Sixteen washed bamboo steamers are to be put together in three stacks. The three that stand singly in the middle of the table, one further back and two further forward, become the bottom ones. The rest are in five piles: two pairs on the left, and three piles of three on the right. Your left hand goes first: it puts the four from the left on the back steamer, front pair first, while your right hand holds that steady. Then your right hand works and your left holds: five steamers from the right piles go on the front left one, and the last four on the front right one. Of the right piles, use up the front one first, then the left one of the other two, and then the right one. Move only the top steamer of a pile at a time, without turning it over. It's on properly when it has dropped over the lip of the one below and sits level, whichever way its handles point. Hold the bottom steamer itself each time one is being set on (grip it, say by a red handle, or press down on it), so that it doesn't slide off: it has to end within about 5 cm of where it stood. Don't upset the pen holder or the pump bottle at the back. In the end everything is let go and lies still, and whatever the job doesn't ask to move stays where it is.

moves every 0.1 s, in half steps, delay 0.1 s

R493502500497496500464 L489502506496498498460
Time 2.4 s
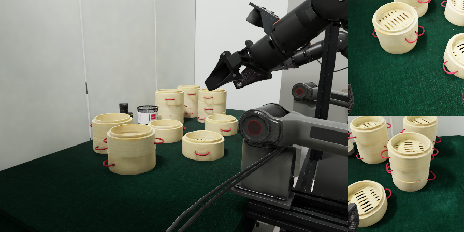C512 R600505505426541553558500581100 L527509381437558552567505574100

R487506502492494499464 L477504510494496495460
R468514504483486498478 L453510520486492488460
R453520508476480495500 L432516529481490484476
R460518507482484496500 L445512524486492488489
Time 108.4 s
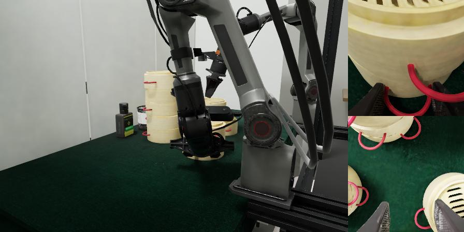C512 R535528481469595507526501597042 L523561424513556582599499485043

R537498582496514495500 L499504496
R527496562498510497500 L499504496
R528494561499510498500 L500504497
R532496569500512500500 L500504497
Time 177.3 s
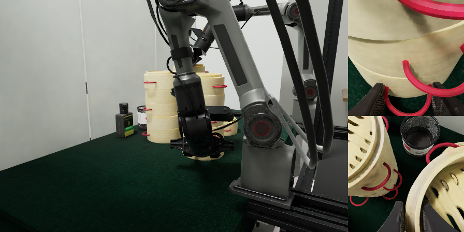C512 R516505500447585502507502600016 L523561424513556582599499484043

R538440431505488506490
R537444430505484506490
R536446428505482506490
R524454455504488509490
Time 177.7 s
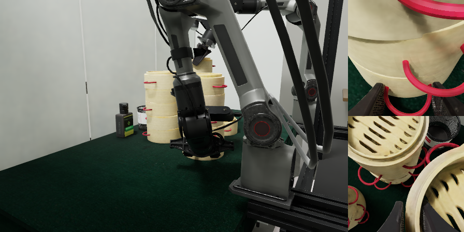C512 R523499485448586498498501600016 L523561424513556582599499484043

R521454452504484509490
R521454442504480512490
R526452428504476509490
R519454448503482510490
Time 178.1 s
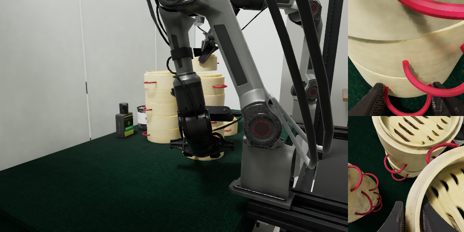C512 R527496475449586494488500599016 L523561424513556582599499484043

R517456450501482512490
R518456441501480512490
R521454424500474513490
R515456444500480513490
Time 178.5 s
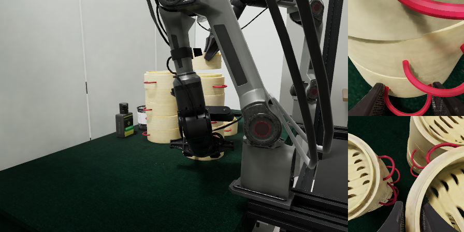C512 R530495465450586488477500597016 L523561424513556582599499484043

R514456445497482512490
R515454434492482513490
R517454420490480513490
R513460440491486512490
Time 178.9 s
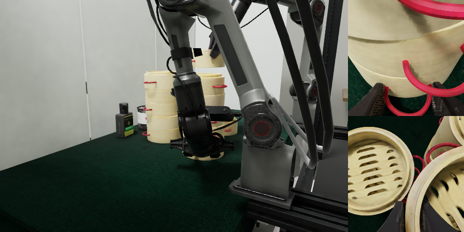C512 R532493456450585484469500595016 L523561424513556582599499484043

R511462442487488510490
R510464443486490508490
R510464440486490508490
R508466441486490508490
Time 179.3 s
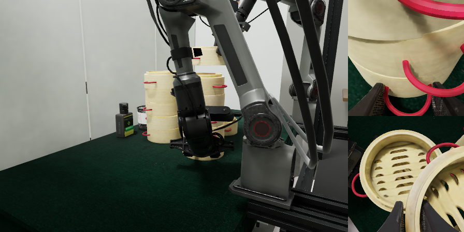C512 R535491447452584476462504592016 L523561424513556582599499484043

R504468459489494508490
R500472467489496508490
R498476471490498510490
R498476471490498510490
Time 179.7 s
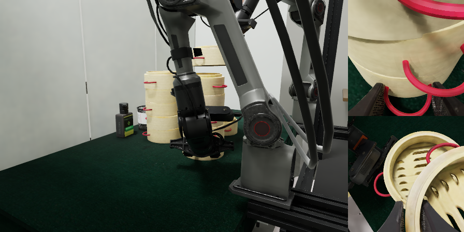C512 R537491440453584471458508591016 L523561424513556582599499484043

R498478474490498510490
R499482476490498507490
R498484481490498507490
R496488485493498508490
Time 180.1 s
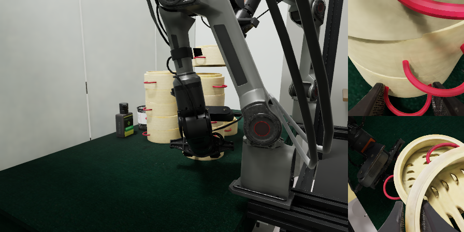C512 R538491437453583469457510590016 L523561424513556582599499484043

R496492491494498509490
R497488492494498509490
R495484494494498509490
R495476494494498509490
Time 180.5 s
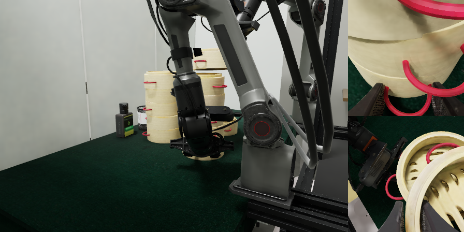C512 R538493436454583468457511590016 L523561424513556582599499484043

R495474496496500511490
R495474496496500511490
R495474496496500511490
R495474496496500511490
R495476496494500509490
R495474496494500509490
R496476498496500511490
R494476499497500510490
R496474498497500510490
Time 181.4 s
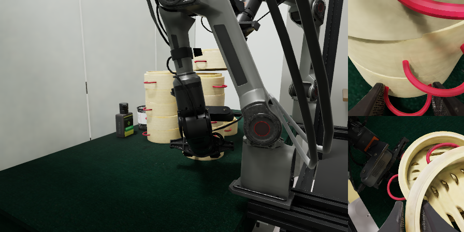C512 R538493435454583467457512590016 L523561424513556582599499484043

R496472498496500511490
R496472498494500509490
R494474499496500511490
R494474499496500511490
R494474499496500511490
R494472499496500511490
R494472499496500511490
R494472499496500511490
R494472499496500511490
R494472499496500511490
R496474498496500508490
R497480500498500507490
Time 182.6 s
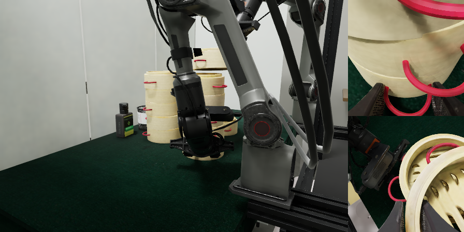C512 R538492435452581466457512589016 L523561424513556582599499484043

R497486500
R498488501
R498488501
R497488500
R497490500
R497490500
R495490496
R491492494
R481496484498500507490
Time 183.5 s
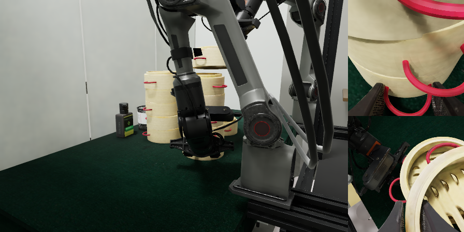C512 R538491435452581466457512589016 L523561424513556582599499484043

R473502478496500508490
R468508471496500508490
R466510471498500507490
R469512476499500506490
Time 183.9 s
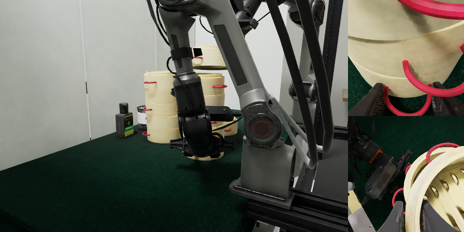C512 R534492432449578464456513589016 L523561424513556582599499484043

R473512480
R476510485
R478508491
R480506493
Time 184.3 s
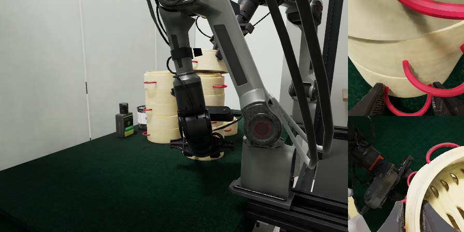C512 R531495429449578464456512589016 L523561424513556582599499484043

R481504492
R484502489
R488502487
R492504486503500498490
